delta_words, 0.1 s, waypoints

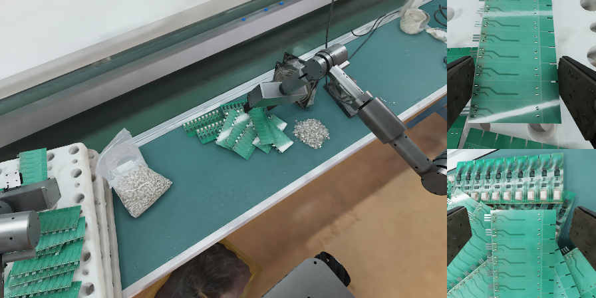R 115 747 595, -35 89 31, 92 25 32, 78. L -444 619 255, -30 77 57, 93 11 34, 60. Camera 810, 0 86 50, 100 0 0

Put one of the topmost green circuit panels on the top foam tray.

R left 4 down 16 tipaway 0 L down 16 tipaway 0 close 5
